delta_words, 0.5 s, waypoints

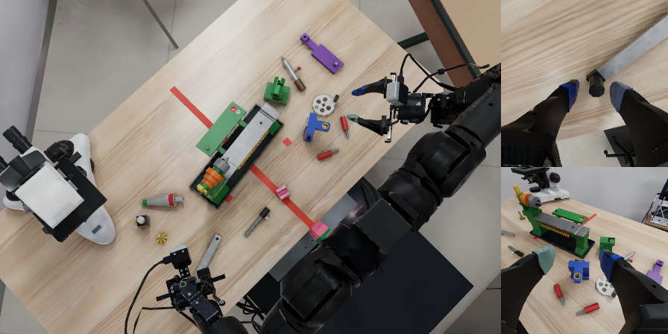R 237 1186 428, -96 23 13, 14 2 99, 53. L -144 1373 31, -5 99 15, 95 0 31, 37. Camera 1402, 0 97 23, 100 0 0

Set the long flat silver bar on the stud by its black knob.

R right 0 tipaway 0 open 1 L down 1 away 2 tipaway 0 close 32
